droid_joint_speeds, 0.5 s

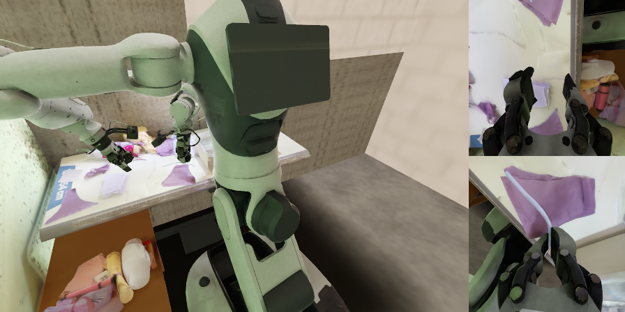R joints -167 113 139 -83 49 31 31, 235 157 75, 0 14 -99, 80 -59 -8, 2. L joints 162 -6 -138 -108 86 -57 14, 233 374 132, -5 -44 -90, -99 11 0, 41. Camera -576 353 629, 73 -41 -55, -49 -87 0

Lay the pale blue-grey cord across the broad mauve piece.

[-0.07, 0.04, -0.05, 0.09, -0.02, -0.04, 0.01, 1.00, 0.00, 0.00, 0.00, 0.00, 0.00, 0.00, 0.00, 0.67]
